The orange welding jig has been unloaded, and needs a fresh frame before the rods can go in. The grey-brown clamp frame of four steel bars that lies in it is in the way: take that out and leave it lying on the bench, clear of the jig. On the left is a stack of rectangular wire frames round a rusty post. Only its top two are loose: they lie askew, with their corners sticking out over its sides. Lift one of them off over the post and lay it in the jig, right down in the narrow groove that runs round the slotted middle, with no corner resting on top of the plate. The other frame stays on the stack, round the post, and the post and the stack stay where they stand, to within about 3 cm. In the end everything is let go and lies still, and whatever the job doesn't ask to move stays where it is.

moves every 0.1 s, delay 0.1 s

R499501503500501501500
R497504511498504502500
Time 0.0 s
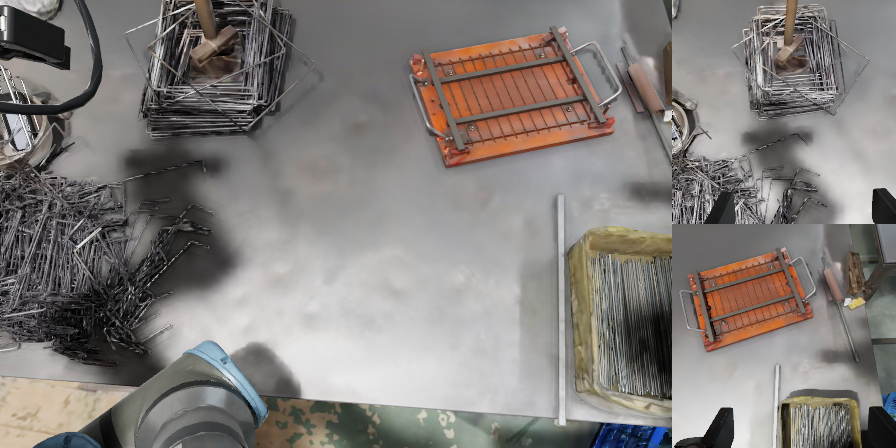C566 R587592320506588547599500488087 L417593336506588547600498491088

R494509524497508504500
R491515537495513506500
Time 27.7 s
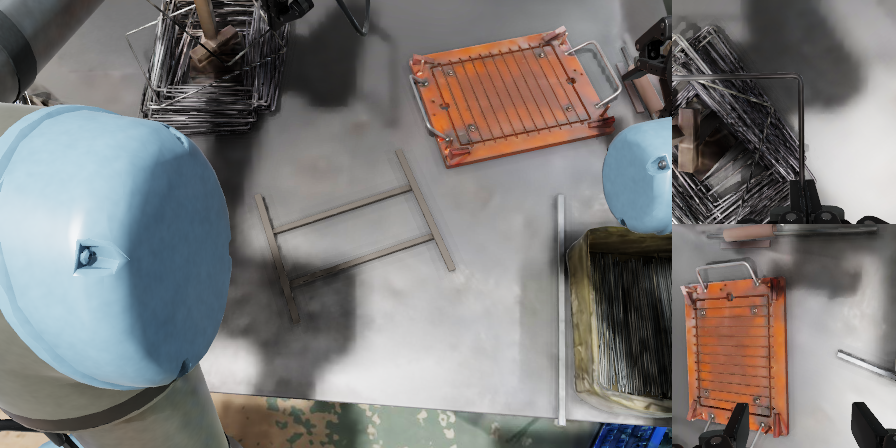C566 R582631347501592538519537409070 L466640399489598513575517436004

L499469496
L499493499
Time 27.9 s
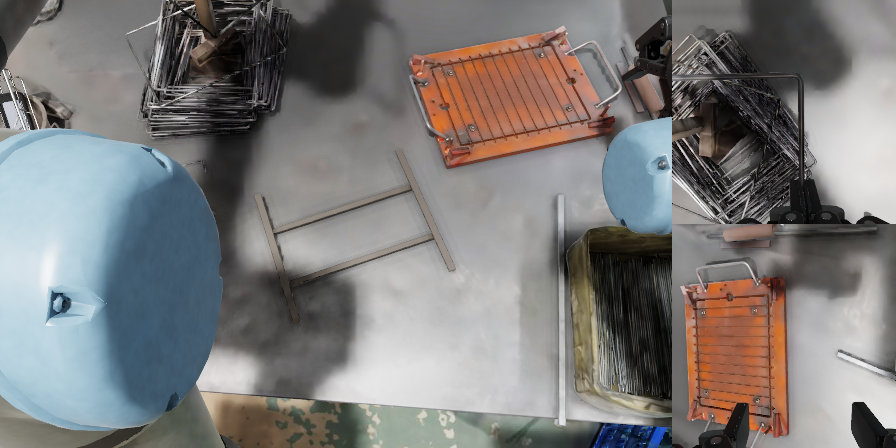C566 R582631347501592538519537409070 L466628398489598514575517436004

hold
hold
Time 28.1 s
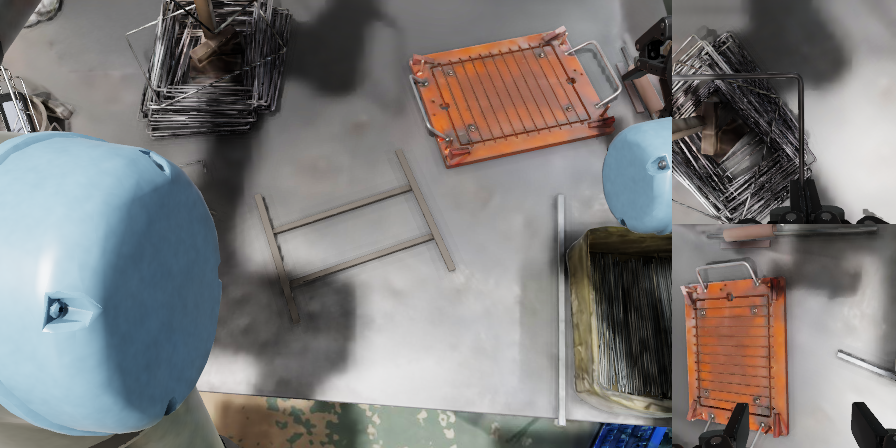C566 R582631347501592538519537409070 L466627398489598514575517436004

hold
L501502500
L504503501500503500497
L509506503499508500497
L515510504498513501497
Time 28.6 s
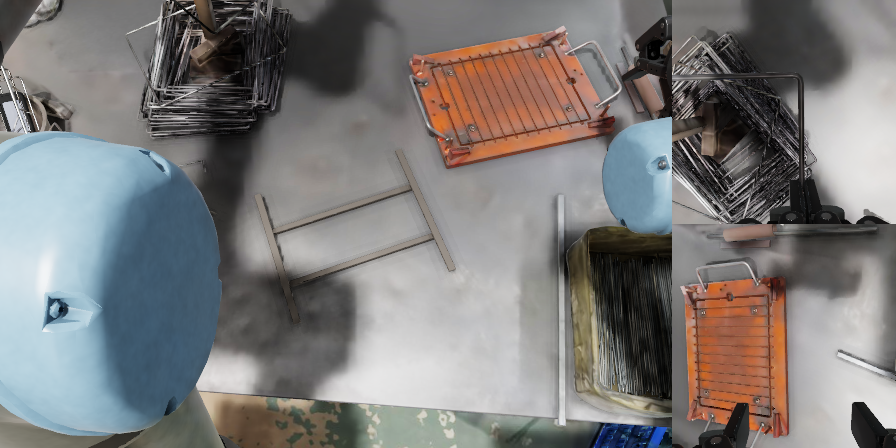C566 R582631347501592538519537409070 L466628398489598514573517434004

L520513505497517501497
L524515506497520501497
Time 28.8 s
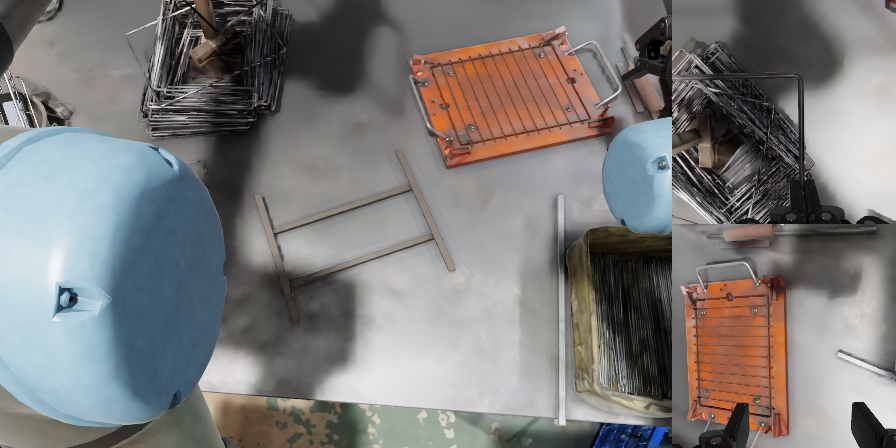C566 R582631347501592538519537409070 L469629398490599513567517428004

L527518506496523501497
L531520506496526501497
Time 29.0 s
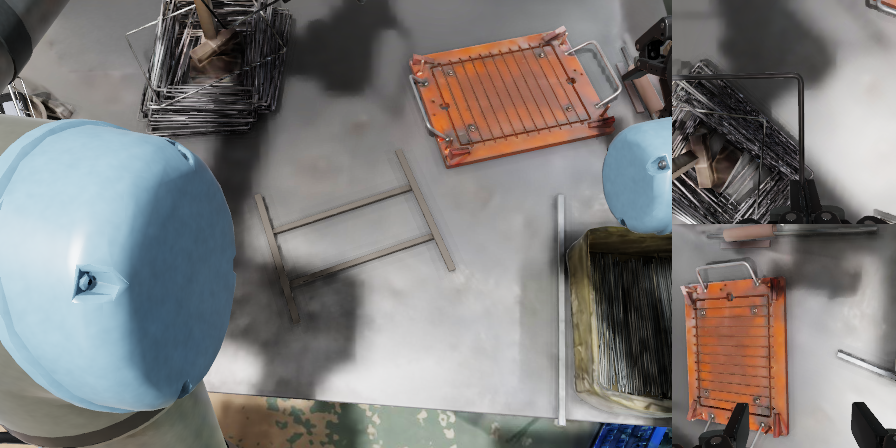C566 R582631347501592538519537409070 L473632399491599513557515419004

L534522505496529501497
L537524505496532501497
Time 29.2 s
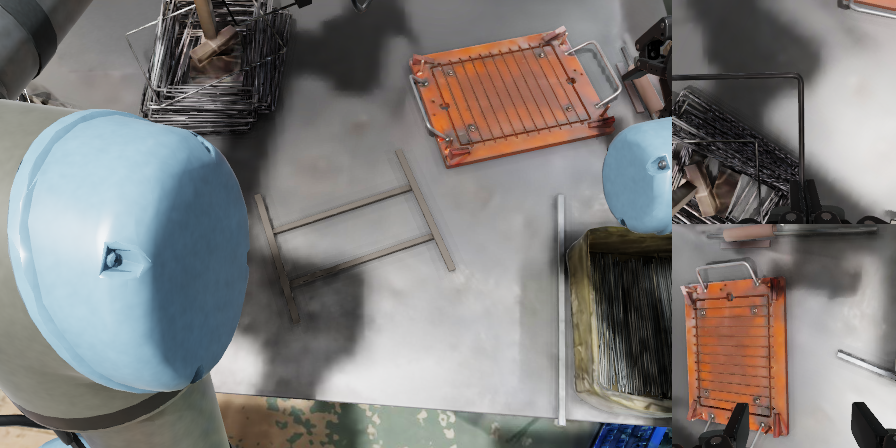C566 R582631347501592538519537409070 L479636400492599511542513410004

L539526504495533501497
L541527503495534501497
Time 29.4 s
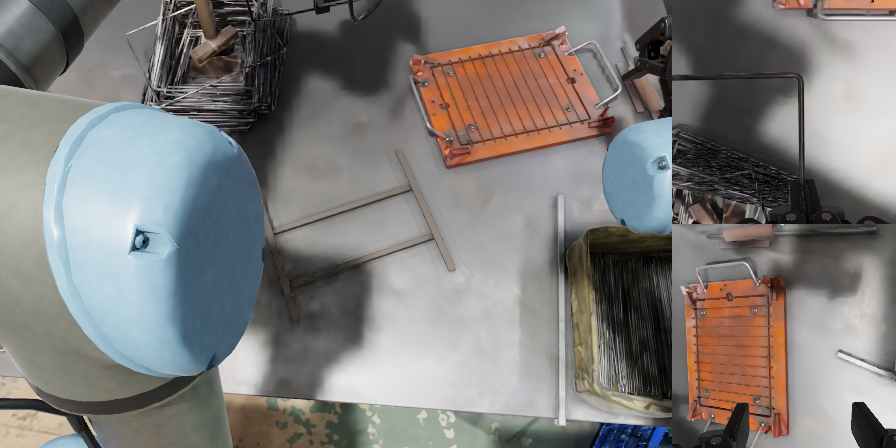C566 R582631347501592538519537409070 L486640401494599510523511403004

L543529502496535501497
L544530500496537501497
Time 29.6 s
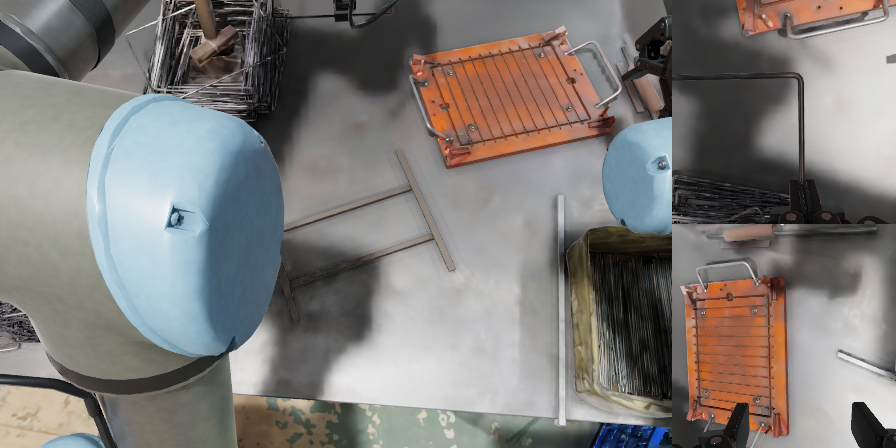C566 R582631347501592538519537409070 L493645401495600508501508400004

L544530499496537501497
L544530497496537501497
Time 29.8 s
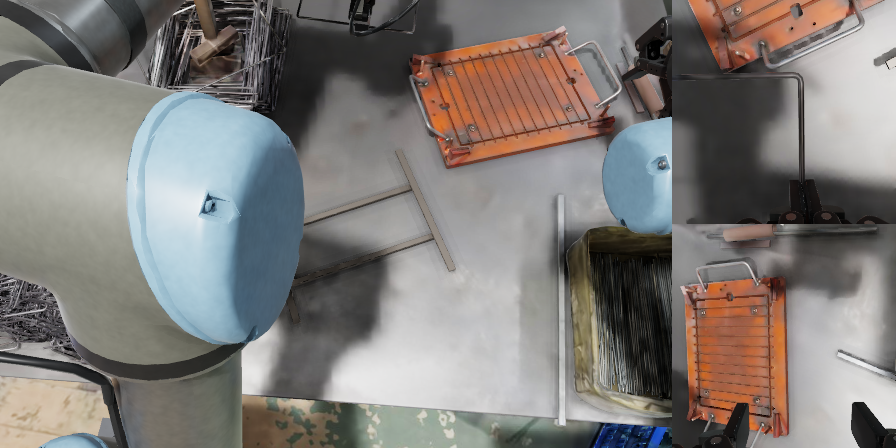C566 R582631347501592538519537409070 L501650401497600507477506403004

L543531496497536501497
L543531495497536501497
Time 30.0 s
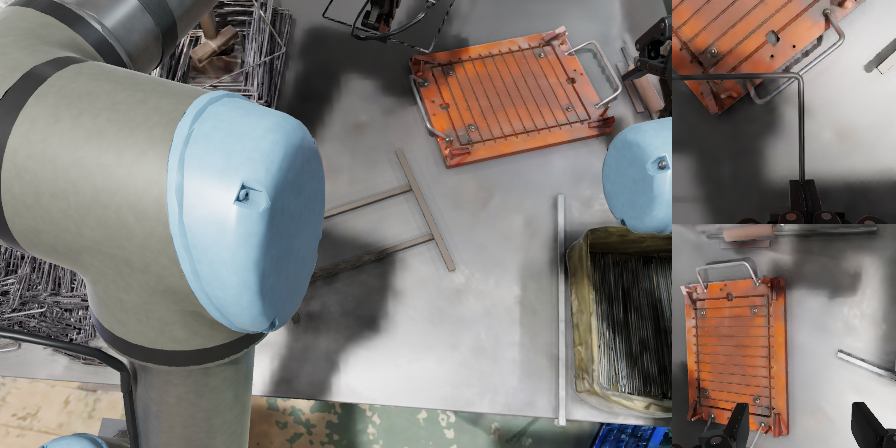C566 R582631347501592538519537409070 L509655401497600505455503411004

L541530494497534500497
L539529493497533500497
